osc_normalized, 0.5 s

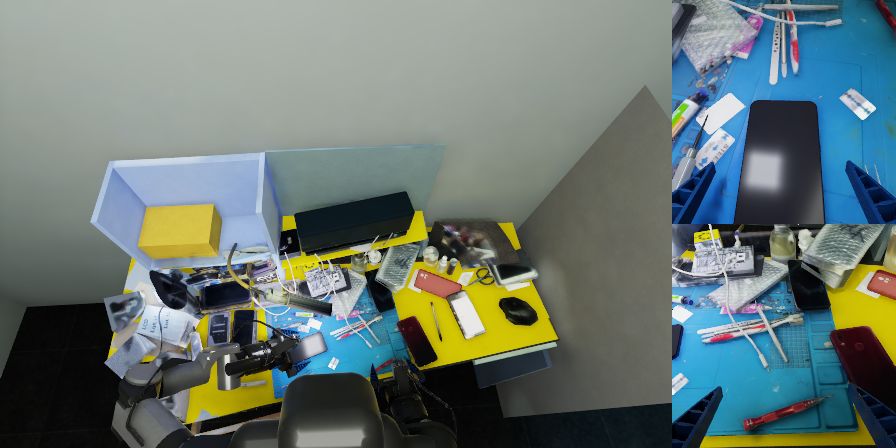R 240 -215 126, 79 13 -59, 16 -99 0, 101. L 322 70 41, 28 -72 -64, -94 -35 0, 101. Camera 63 -42 1348, 49 -2 -87, -6 -100 -1

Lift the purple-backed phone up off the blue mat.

[0.000, 0.000, 0.000, 0.000, 0.000, 0.000, -1.00, 0.006, -0.008, -0.030, 0.002, 0.002, -0.053, -1.00]
